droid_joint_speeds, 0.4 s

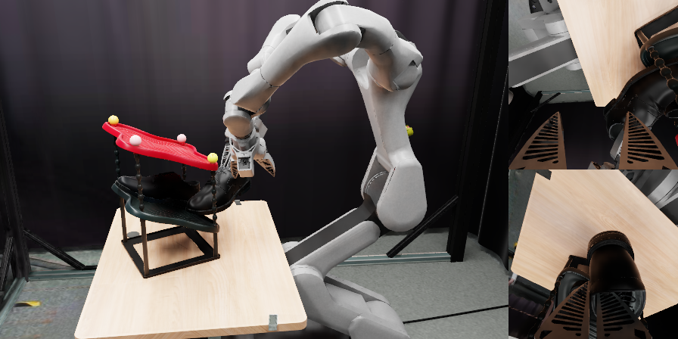R joints 54 -68 -140 -138 -66 35 38, 449 -150 225, 42 20 -89, -59 80 -9, 9. L joints -62 42 156 -115 106 4 40, 364 15 279, -19 -64 -75, 98 -19 -9, 109. Camera 504 1446 816, -9 -94 -34, -100 10 0

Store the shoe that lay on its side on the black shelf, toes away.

[-0.36, 0.13, 0.15, -0.04, -0.05, -0.64, 0.27, 1.00, 0.03, 0.10, -0.08, -0.02, 0.07, -0.09, 0.03, 0.07]
